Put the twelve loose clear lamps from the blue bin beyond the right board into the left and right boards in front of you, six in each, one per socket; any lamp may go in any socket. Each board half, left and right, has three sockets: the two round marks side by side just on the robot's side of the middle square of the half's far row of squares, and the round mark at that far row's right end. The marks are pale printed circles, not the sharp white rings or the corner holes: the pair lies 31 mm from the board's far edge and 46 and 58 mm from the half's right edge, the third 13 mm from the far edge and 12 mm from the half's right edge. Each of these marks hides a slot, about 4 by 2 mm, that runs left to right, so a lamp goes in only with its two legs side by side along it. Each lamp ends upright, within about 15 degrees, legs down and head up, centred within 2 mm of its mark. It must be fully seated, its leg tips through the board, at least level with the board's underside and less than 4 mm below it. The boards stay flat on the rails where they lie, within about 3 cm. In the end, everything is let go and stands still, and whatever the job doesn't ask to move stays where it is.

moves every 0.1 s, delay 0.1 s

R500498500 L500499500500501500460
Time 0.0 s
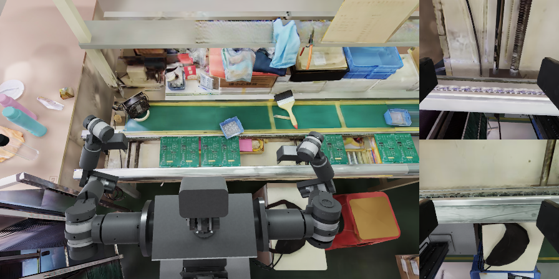C568 R600785333498600499600502499086e631757298 L390787343499600495600502507086e376757302

R499496501 L498496500500502500460
R490494508503500501500e507489506 L506494502499509499460
R480492515505500502500e506486511 L515494504499516498464e489485509
R467491525507499502500 L532495509498526498479e493480516
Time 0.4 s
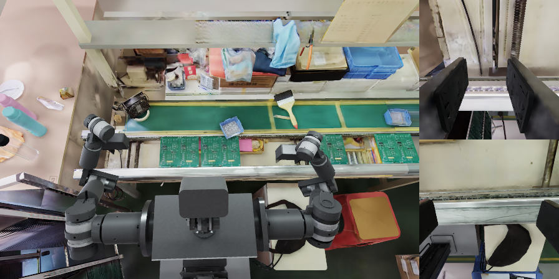C568 R597784335497600502600503497086e630755301 L395786344500600494600499494015e377754304

R455492533508498503500 L543497512497534498500
R449493537508499503500 L551498514497538497500
R448493537508499503500 L552498514497538497500
R447492537509499503500 L551497513499538492500e517478521
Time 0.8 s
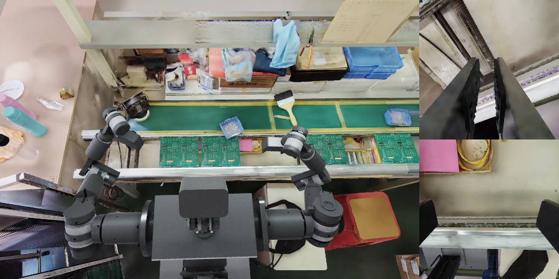C568 R576781349492599513600508500086e620751310 L414786350500599489582494443010e380747312

R448492537509499503500 L550497511499539488500e513481516
R448492537508499503500 L545498508501537483500
R447492537508499503500 L543498505503536477500
R448492536509499503500 L536498502506533474500
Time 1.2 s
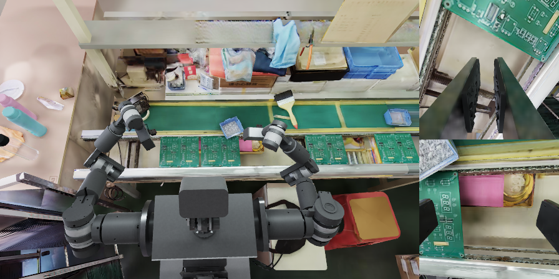C568 R554779364488596524599512501086e607748317 L436785354519597487533481408010e385743317

R449492535509499503500 L533499501507531473500
R461495527506499502500e468496506 L530499500510529473500
R471498520504499501500e473500502 L529499500512526473500
R484500510 L521502500510520480500
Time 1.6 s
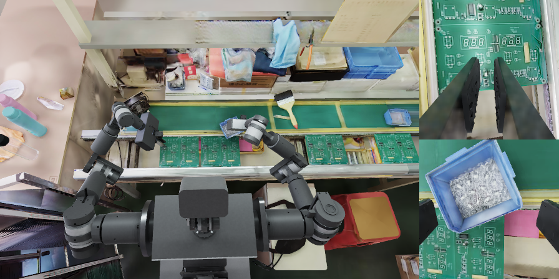C568 R537778376485593532599515502086e596745321 L450785354550585486483494402010e383747313

R494501502 L512505501507513487500
L504504501504507493500
L499503500502503497500
R499498500 L498501500
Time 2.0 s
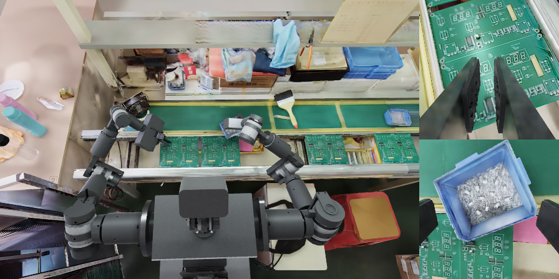C568 R536779376485593533599515502086e594745320 L454787354559579485470504405010e382751310

R499498500 L498500501
L498499501
L498499501
L498499501
L498499501
L497499501
L498499501
L498499501
L498499501
L498500501
L497500501
L498499500
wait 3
R500500500501500500460
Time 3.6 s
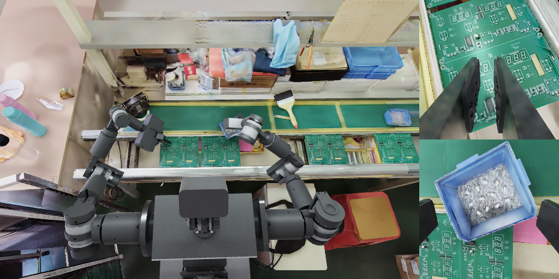C568 R536779376485593533599515503086e594745320 L454787354559579485470504405010e382751310

R500500500501500500460
R500500500500500500460
R500500500500500500466
R500500500500500500481
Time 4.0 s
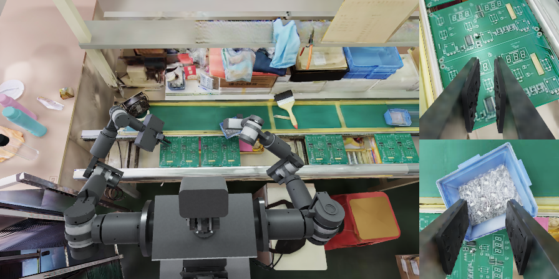C568 R536779376484593534599515503016e594746320 L453787354559579485470504405010e382751310

hold
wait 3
R500499500500501500500
R500498500500502500500
R500502504499508497500
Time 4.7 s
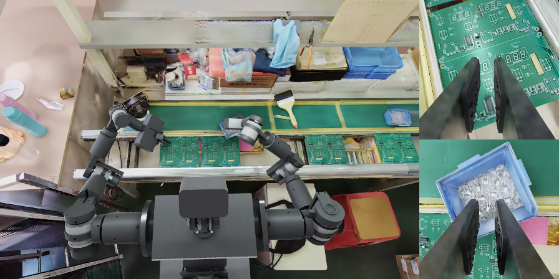C568 R536778376485593534599515502012e592745320 L453787354559579485470504405010e382751310

R500506507499514495500
R500518512500522492500
R500529517501528490500
R498525513502523491500
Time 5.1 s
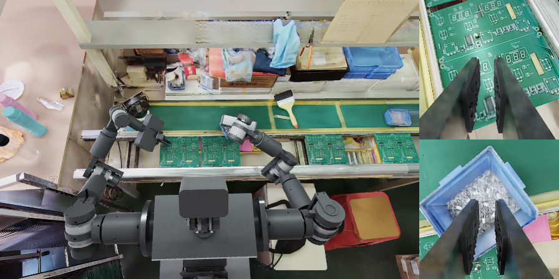C568 R537786381507594535595504470012e584743321 L453787354559579485470504405010e382751310

R498518508502517493500
R499511504501509497500
R499506501
R500502500
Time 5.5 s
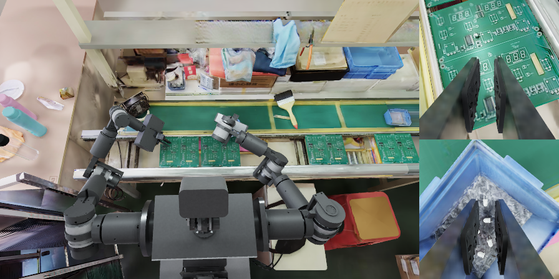C568 R536791384517592535590500456012e575741320 L453787354559579485470504405010e382751310

hold
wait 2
R502502500
R503503500
R502506500
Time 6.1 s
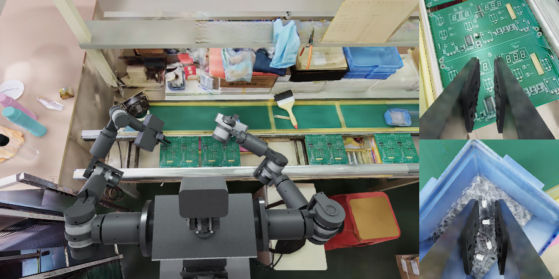C568 R537792383517592535590500456012e575741320 L453787354559579485470504405010e382751310

R500508500
R500505500
hold
hold
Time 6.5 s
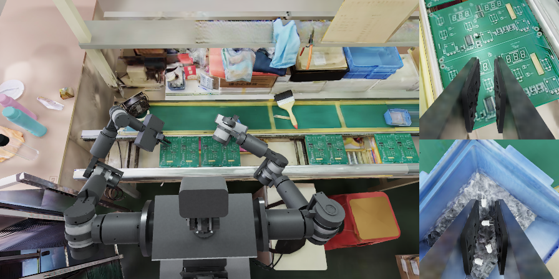C568 R536793383517592535590500456012e576742319 L453787354559579485470504405010e382751310

hold
R500500500500500500495
R500500500500500500495
R500500500500500500495
R500500500500500500495
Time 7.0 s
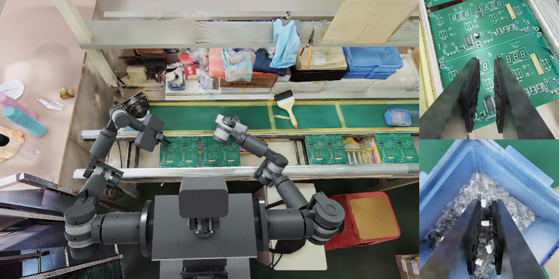C568 R536793383517592535590500456009e576742319 L453787354559579485470504405010e382751310

R500500500500500500495
R500500500500500500508
hold
hold
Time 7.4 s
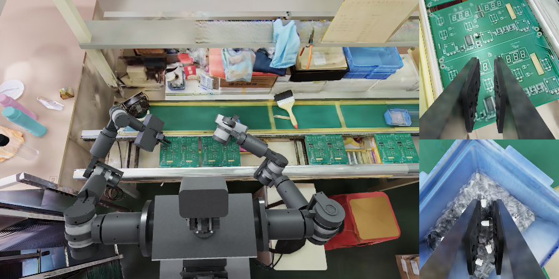C568 R536793383517592535590500456009e576742319 L453787354559579485470504405010e382751310

hold
R500498500
R500497500
R499487500500498500500
R499477499
R485474486500494500500
R471475472500491500500
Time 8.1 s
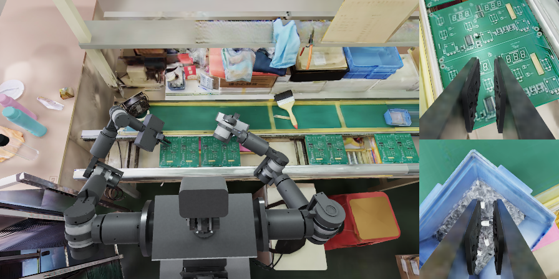C568 R535786381516592536591500459009e574740320 L453787354559579485470504405010e382751310

R461487463500490500500
R456499459500491500500e481501492
R455505457499491500500e480501491
R457505457499491500500
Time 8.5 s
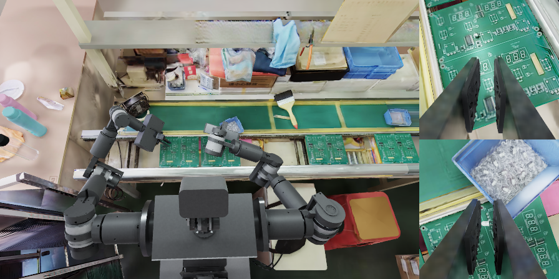C568 R518783365511592537596500473009e568740318 L453787354559579485470504405010e382751310

R464513465500491500500
R473521474500490499500
R485525485500492500500
R494526494500493500500
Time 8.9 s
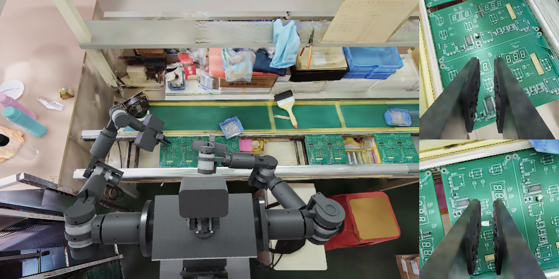C568 R506791352506592538599500485009e565741316 L453787354559579485470504405010e382751310

R499522499500494500500
R500518500500495500500
R500512500
R500507499
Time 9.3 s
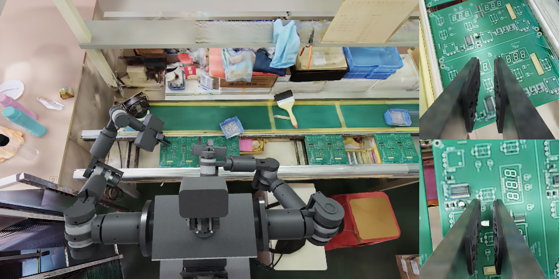C568 R506798352503592538600500492009e567744315 L453787354559579485470504405010e382751310

R500503500
hold
hold
hold
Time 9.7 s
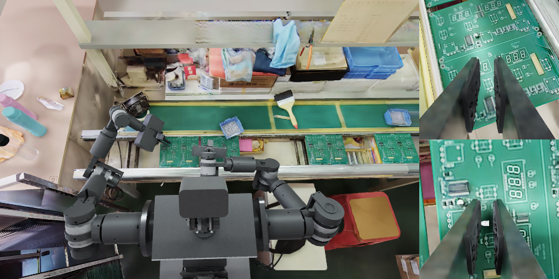C568 R505799352503592538600500492009e568745314 L453787354559579485470504405010e382751310

R500500500500500500514
hold
R500500500500500500494
R500500500500500500489
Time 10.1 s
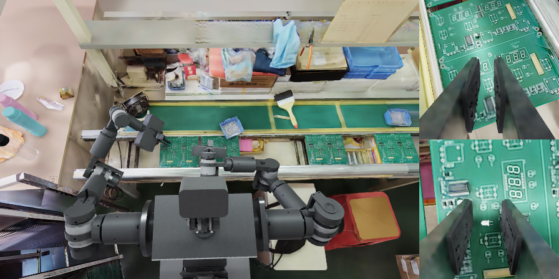C568 R505799352503592539600500492015e568745314 L453787354559579485470504405010e382751310

hold
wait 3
R500498500 L500499500
R499496500 L501497500
R498489500501500500500 L514498499499497496500
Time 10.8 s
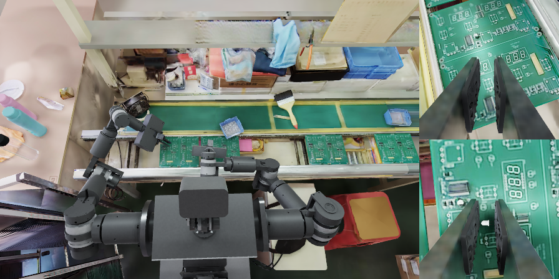C568 R505799352503592539600500492012e568744315 L453786354559579485470504405010e383752309

R498481500502499500500 L527499497498495492500
R509473513508494503500 L544505494497494488500
R520468526514491505500 L557509492497493486500
R533474538518490505488 L562511491496493485500
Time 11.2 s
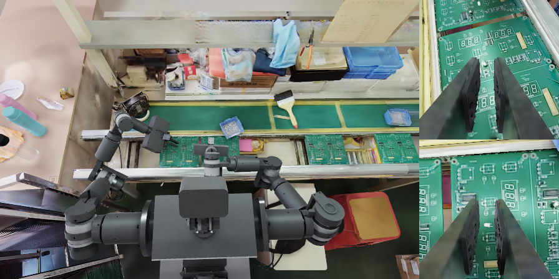C568 R509788357496587548600504500012e576744317 L470788353572568489480505402010e388758305

R538480545519489505488 L563511491495493484500
R541484548520490504500 L563512491494493484500
R541484547521490503500e566515485 L562512491494494484500
R534501538524490503508e563525470 L548510493495495487500
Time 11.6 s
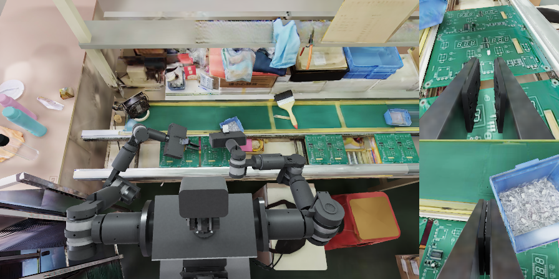C568 R523780377480569570598509519000e602748317 L497792351587548493490502400010e400767297

R527517530526490503508 L535509495496496490500
R515526514521491501507 L518507498498498494500
R506526503517494500500 L505506499e493499503
R500518499509497500500 L500503500e488497506
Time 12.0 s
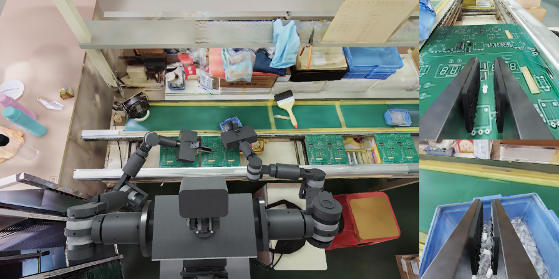C568 R529787385468542585594505533006e619756306 L507795349592539494494500400010e407770293

R500510499
hold
hold
hold
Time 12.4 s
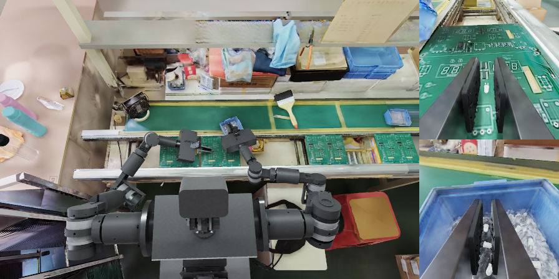C568 R530790385467540585594504534006e621758303 L506795349592540494494500400010e404770294

hold
R499501499 L499502501
R498502499 L498503501
R499505499 L498505501
R499506500 L499507500
R500504500 L500504500e494498503
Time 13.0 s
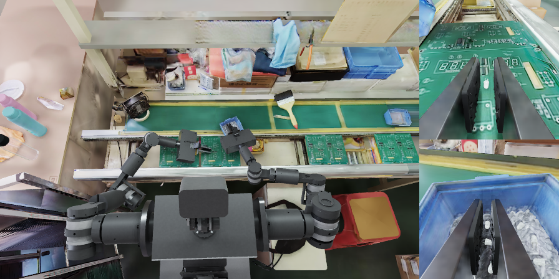C568 R529792385467540586594503534006e620758302 L506797350592540494494500400010e404770294

Le494498504
hold
hold
hold
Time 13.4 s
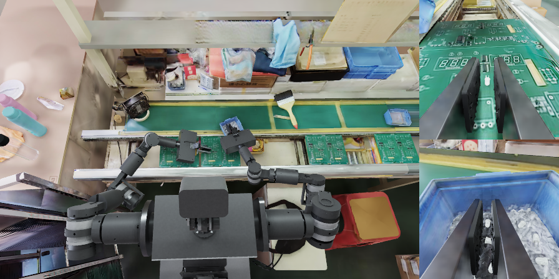C568 R529792385467540586594503534006e620759302 L506798350592540494494500400010e403769295

R500500500500500500495
R500500500500500500495
hold
hold
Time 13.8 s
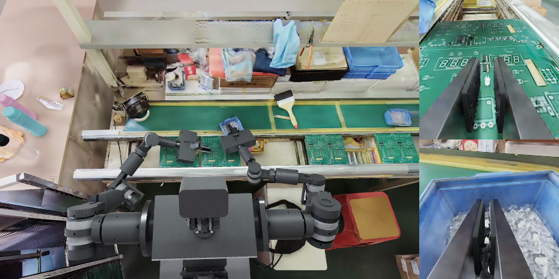C568 R529792385467540586594503534003e620759302 L506798350592540494494500400010e403769295

hold
R500500500500500500508
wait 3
L500500500500500500495
L500501500500500500495
L500500500500500500496
hold
hold
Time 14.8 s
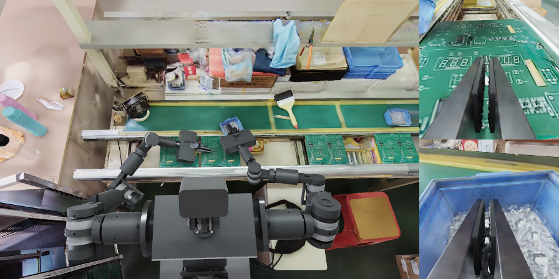C568 R529792385467540586594503534003e620759302 L506798350592539494494499400003e403769295

L500500500500500500508
L500499500500500501500
L500498500501501501500
L499495500510504502500
L497493501517507504500
L492492503529514505500
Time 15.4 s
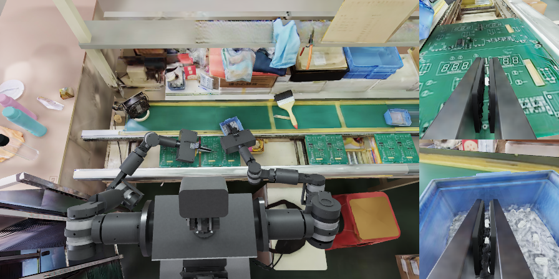C568 R529792385467540586594503534003e620759302 L505796350590544495488511401003e401768297

L489492505540519506500
L487492505543523507500
L487492505544525508500
L487492506543527508500
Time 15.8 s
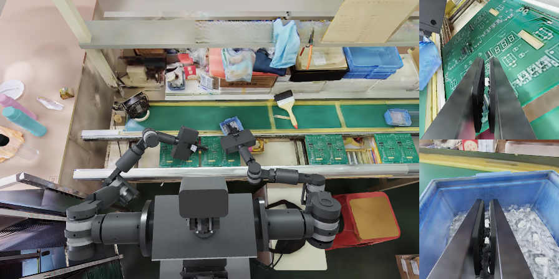C568 R529792385467540586594503534003e620759302 L500792351583556497456562435003e396764302

L487492505542528508500
L485493506538528511500
L483495507536528514500
L481499510525520522500
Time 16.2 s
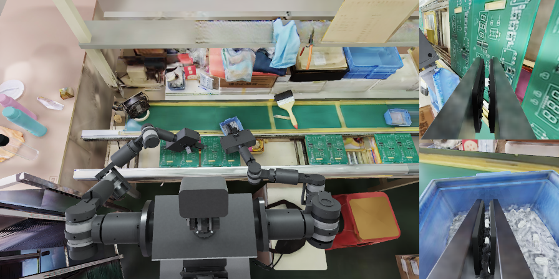C568 R529792385467540586594503534003e620759302 L494790353571570501430571503003e394755310

L479504512516510528500
L480506513508499529500e536477519
L480509512502489530500e547484512
L482510510502486528500
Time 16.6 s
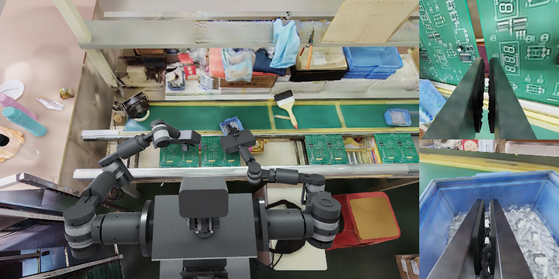C568 R529792385467540586594503534003e620759302 L484794358534594509406533509003e403744319

L483509510504486527500
L489507507503492518500
L497503503502498509500e523503494
L496504502501499507500e520508491
